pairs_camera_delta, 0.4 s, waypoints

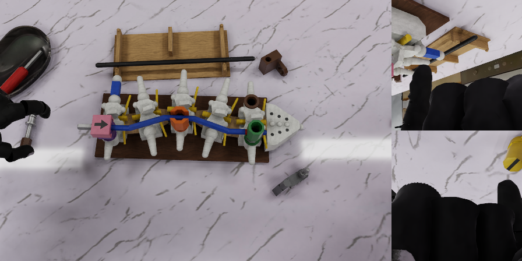R 511 -5 679, -9 22 97, -76 62 -21, 24, tips -15 -125 207, -7 -154 200, -24 -125 103, -9 -127 94, 10 -120 89. L -276 -1 623, 53 34 77, 36 -92 16, 48, tips -18 128 202, -8 182 195, -15 136 94, 0 135 82, 16 127 79. Camera 700, -2 -35 -93

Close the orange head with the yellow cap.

R: position x=+13 y=-2 z=+26 rotation rx=+0.7 ry=-3.2 rz=-5.0 grip=+4 thumb thumb_x=+1 thumb_y=-1 thumb_z=+0 index index_x=+0 index_y=+1 index_z=+0 | L: position x=+0 y=+0 z=+0 grip=+2 index index_x=+1 index_y=-1 index_z=+0
